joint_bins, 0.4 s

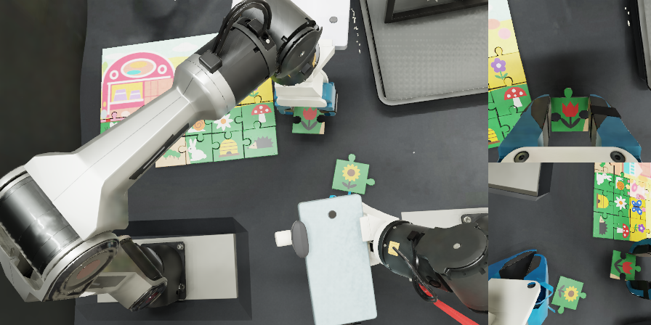R joints 104 61 -22 -40 33 173, 56 -11 31, 28 50 -82, 95 0 32, 0. L joints -49 100 -79 2 68 97, 231 -19 52, 14 -10 -99, -20 -98 7, 46. Camera 1 0 703, 23 14 -96, -9 -98 -16

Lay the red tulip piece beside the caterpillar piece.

128 128 128 128 128 128 0 127 128 129 128 127 127 80
